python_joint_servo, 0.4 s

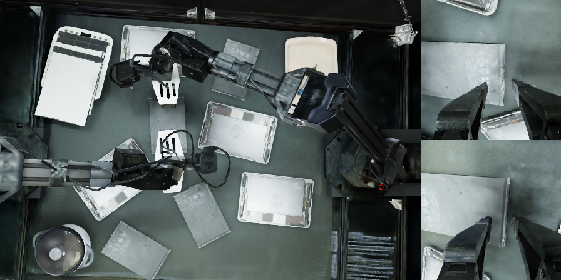R joints -26 50 -36 20 75 -36, 180 66 26, -28 16 -95, 96 11 -27, 22. L joints -3 24 10 16 56 -16, 27 51 30, 22 -2 -98, -97 -7 -22, 27. Camera 6 -12 840, 7 -6 -100, 0 -100 6
right.servo_j([-0.457, 0.866, -0.631, 0.350, 1.306, -0.623])
right.gripper.move(0.022)
left.servo_j([-0.056, 0.425, 0.178, 0.273, 0.982, -0.286])
left.gripper.move(0.027)

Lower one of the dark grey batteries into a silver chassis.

right.servo_j([-0.460, 0.892, -0.637, 0.346, 1.305, -0.616])
right.gripper.move(0.021)
left.servo_j([-0.057, 0.462, 0.183, 0.277, 0.980, -0.285])
left.gripper.move(0.026)
